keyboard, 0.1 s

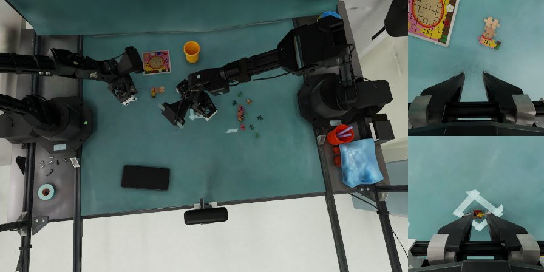R -31 847 292, 0 100 1, -70 -1 71, 19. L -261 821 358, 28 95 13, 43 0 -90, 29. Camera 861, -1 98 21, 100 1 0

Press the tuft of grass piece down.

R> f1 w1 x4
